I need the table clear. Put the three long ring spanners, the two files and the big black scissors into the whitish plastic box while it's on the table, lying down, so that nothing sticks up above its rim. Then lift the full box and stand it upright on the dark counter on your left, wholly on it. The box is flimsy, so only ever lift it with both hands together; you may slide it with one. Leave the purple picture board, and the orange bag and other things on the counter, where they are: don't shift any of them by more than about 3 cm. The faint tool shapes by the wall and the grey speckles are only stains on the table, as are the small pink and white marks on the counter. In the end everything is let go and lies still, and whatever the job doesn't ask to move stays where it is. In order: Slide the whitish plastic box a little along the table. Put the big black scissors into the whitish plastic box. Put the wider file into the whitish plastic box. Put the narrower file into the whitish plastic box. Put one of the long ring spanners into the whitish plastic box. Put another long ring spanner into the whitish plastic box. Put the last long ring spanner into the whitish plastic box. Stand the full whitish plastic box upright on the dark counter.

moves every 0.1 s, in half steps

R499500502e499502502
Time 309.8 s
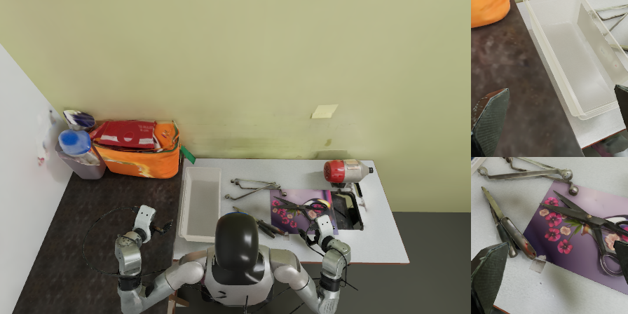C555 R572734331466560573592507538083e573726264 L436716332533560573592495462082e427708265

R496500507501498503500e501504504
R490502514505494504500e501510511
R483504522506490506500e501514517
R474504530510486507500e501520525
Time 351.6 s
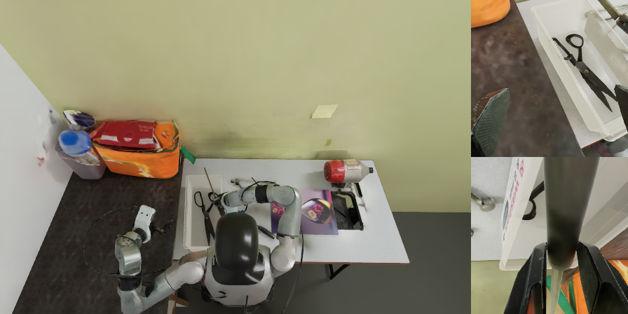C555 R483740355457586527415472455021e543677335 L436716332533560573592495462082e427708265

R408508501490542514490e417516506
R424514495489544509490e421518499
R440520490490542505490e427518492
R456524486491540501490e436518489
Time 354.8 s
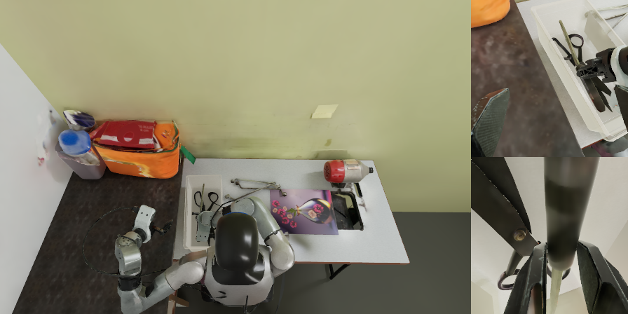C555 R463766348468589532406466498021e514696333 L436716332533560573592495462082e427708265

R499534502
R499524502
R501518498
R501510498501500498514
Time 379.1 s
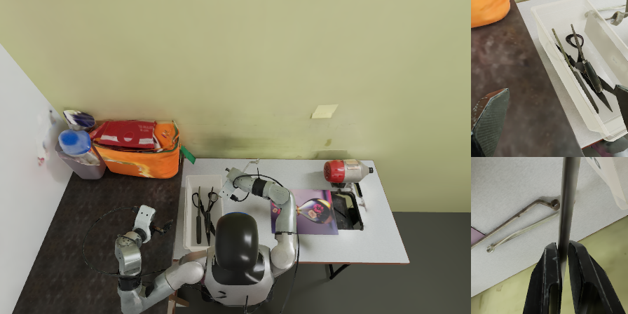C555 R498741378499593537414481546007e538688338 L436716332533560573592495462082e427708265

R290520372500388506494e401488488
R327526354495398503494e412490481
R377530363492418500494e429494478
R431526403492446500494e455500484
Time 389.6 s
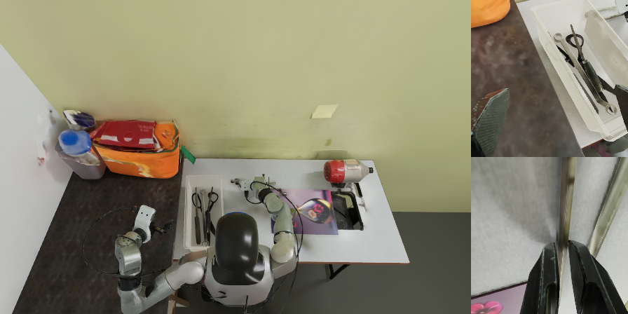C555 R535778391515593533502467594009e540713338 L436716332533560573592495462082e427708265

R499502497498498499492
R501488498
R499474497
R499434497
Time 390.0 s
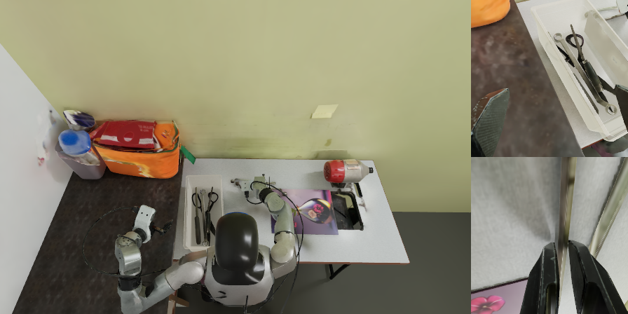C555 R535777390515594531501469595009e541712338 L436716332533560573592495462082e427708265

R498398499
R493382496502486501492
R485386489499472502492
R485386489497462501492
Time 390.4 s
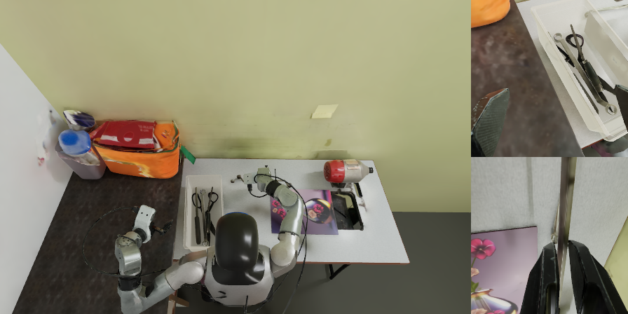C555 R537755390513593533493467594009e550696338 L436716332533560573592495462082e427708265

R486384491497458501492
R487424496499470502492
R488466498499484502492
R489490501501494503492
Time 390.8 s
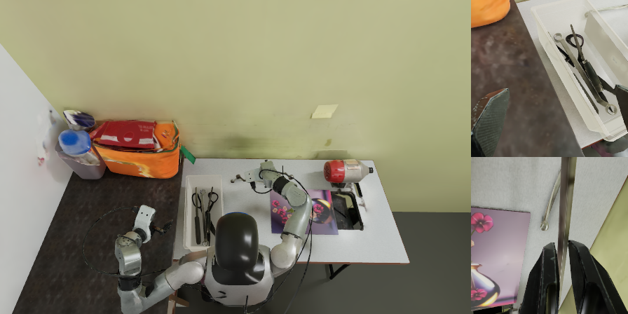C555 R536745389508594533479469593009e554688336 L436716332533560573592495462082e427708265

R494488505
R494488506
R496486507
R496488507
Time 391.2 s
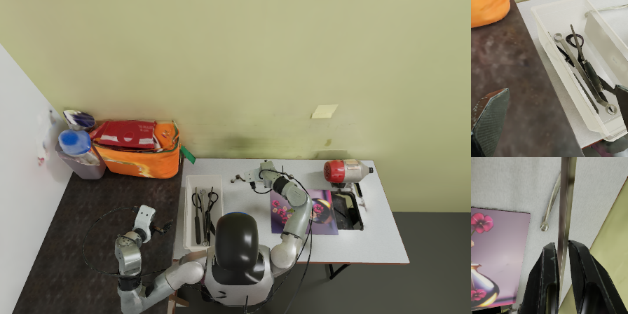C555 R536744389507594533478469593009e555688336 L436716332533560573592495462082e427708265

R496490505
R499494504
R499496502
hold
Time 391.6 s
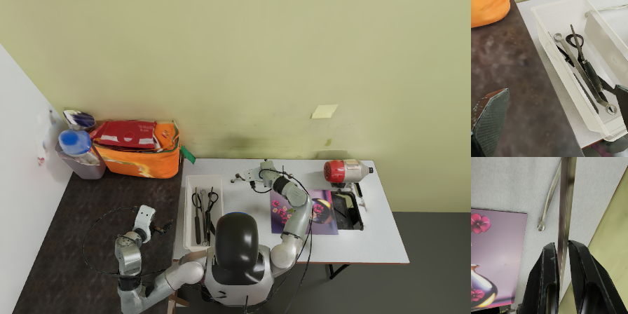C555 R535743389507594534479468592009e555688336 L436716332533560573592495462082e427708265

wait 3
R491500501500496500492e495500503
R469498507504484499492e488502505
R435496513508466500492e476504509
R397496514512448502492e465506512
R367494509514434502492e454506513
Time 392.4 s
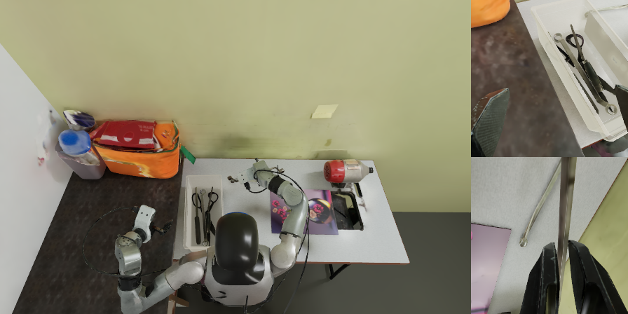C555 R523743391498592540460463584009e550689337 L436716332533560573592495462082e427708265

R344494496516422503492e448508513
R329494476515412505492e442508511
R322496453513408506492e439508508
R323500429508406507492e436510503
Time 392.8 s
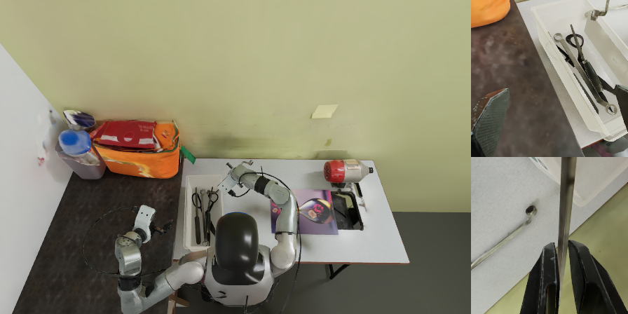C555 R492742386474588540424456548009e539690339 L436716332533560573592495462082e427708265

R337506405506406506492e437512499
R356510391503408505492e440510496
R382512382499416502492e445510494
R406514383497424501492e450510491
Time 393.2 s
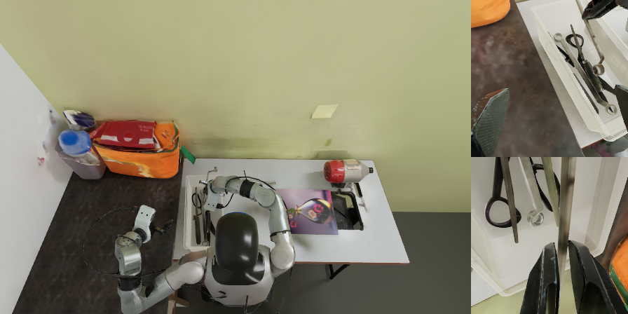C555 R467744367454586521412453500009e528692338 L436716332533560573592495462082e427708265

R433514398496438501492e461510492
R455512417494452500492e469508492
R475508446494470500492e481506494
R489504474496486501492e492502498
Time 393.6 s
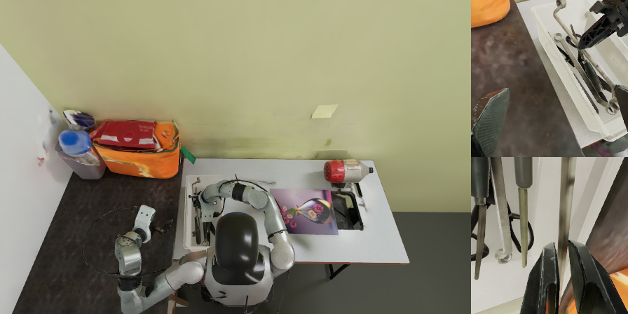C555 R460746354451587507415454476009e523693337 L436716332533560573592495462082e427708265

R495502488
R497502491
R498504493
R499504491
R499504491
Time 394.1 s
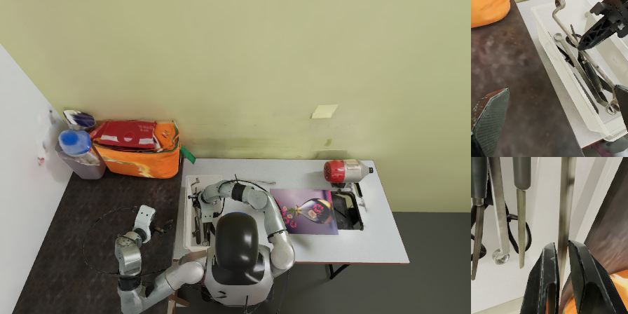C555 R459746354451587506415453475009e523693337 L436716332533560573592495462082e427708265

R500504494
R499504496
R499502496
hold
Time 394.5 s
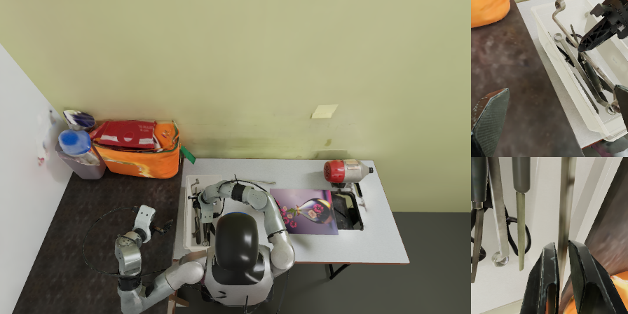C555 R459746353450587505415453475009e523693337 L436716332533560573592495462082e427708265

hold
hold
hold
R500512500
R500524500
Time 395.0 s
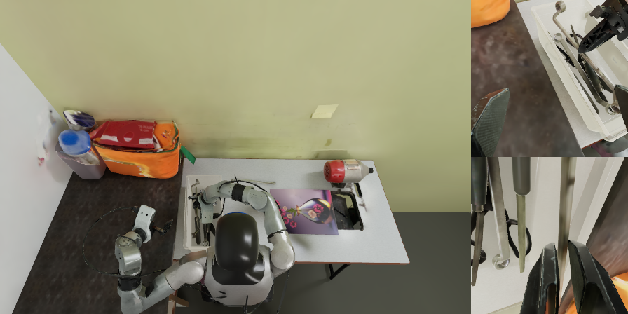C555 R459747352450587504415452477009e523694337 L436716332533560573592495462082e427708265

R499532502
R500534506
R501522509
R502522507
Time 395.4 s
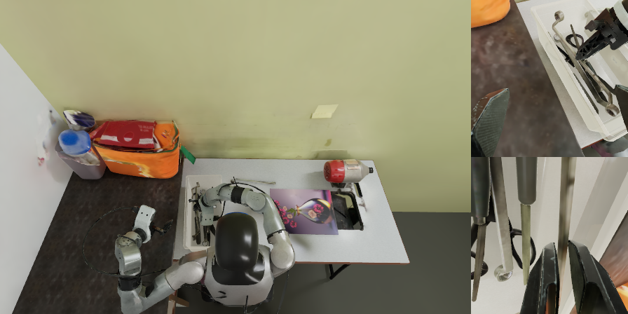C555 R459752352450587503415452477009e522697337 L436716332533560573592495462082e427708265

R501526504502502501492
R501532504
R500532506
R500522506
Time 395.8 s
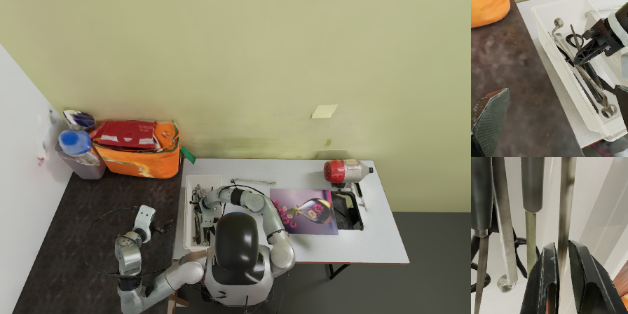C555 R459757352450586503415451478009e521700336 L436716332533560573592495462082e427708265

R500524506
R501528504
R501534504
R502532507
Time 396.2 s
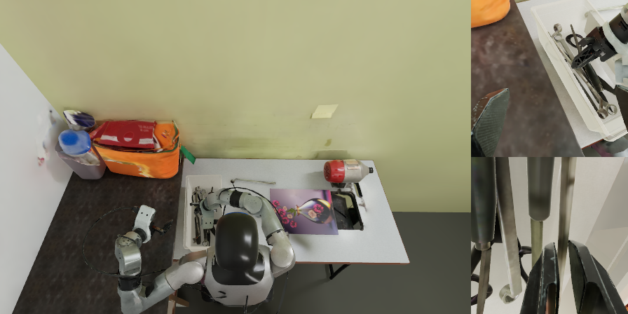C555 R459761352449586503415451478009e520703336 L436716332533560573592495462082e427708265

R502522507
R503522505
R503524503
R504522501
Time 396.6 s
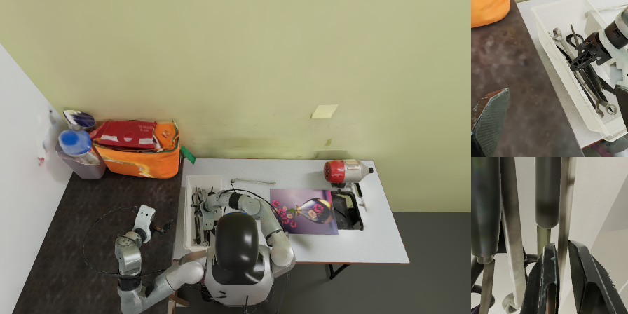C555 R459766352449586504415451479009e519706335 L436716332533560573592495462082e427708265

R503516503
R501508503503498499514
R501506503503498499512
R502504501503498499508
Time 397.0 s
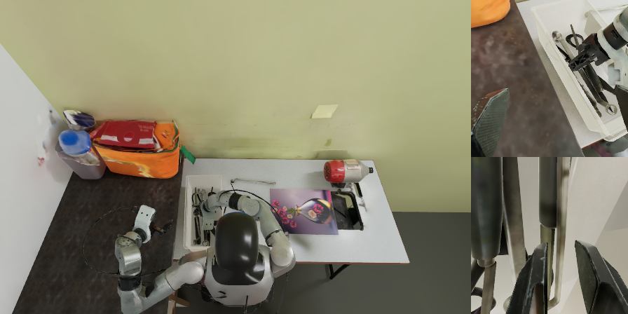C555 R459767353449586504416450479019e519707335 L436716332533560573592495462082e427708265

R503504499
R503506497
R503506499
R507464498
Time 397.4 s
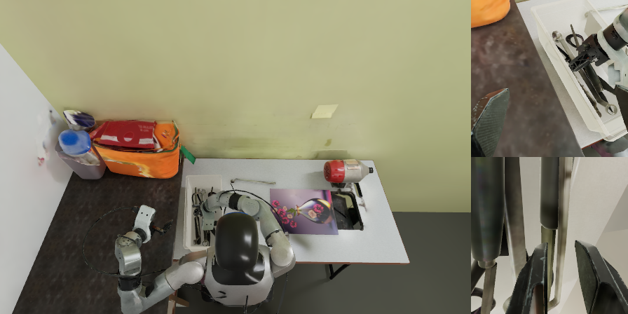C555 R459767353449586505415452478019e520705335 L436716332533560573592495462082e427708265

R511420499
R525398493
R536402484
R560416481
